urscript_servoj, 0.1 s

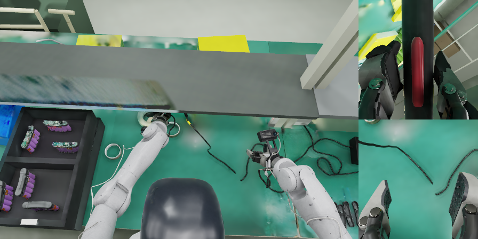R joints -84 -8 95 -121 2 15 49, 455 -311 353, 66 31 -69, 28 -95 -16, 71. L joints 33 -87 -49 -49 -84 2 39, 707 109 205, 83 -2 -55, 42 67 61, 35. Camera 42 -7 1376, 47 2 -88, 5 -100 0
servoj([-1.4583, -0.1366, 1.6574, -2.1046, 0.0323, 0.2573, 0.8465]) # right
rq_move(104) # right
servoj([0.5769, -1.5221, -0.8496, -0.8604, -1.4658, 0.0265, 0.6834]) # left
rq_move(182) # left

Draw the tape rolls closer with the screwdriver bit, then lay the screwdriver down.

rq_move(102) # right
servoj([0.5168, -1.5763, -0.8448, -0.7348, -1.4671, 0.0321, 0.6145]) # left
rq_move(255) # left
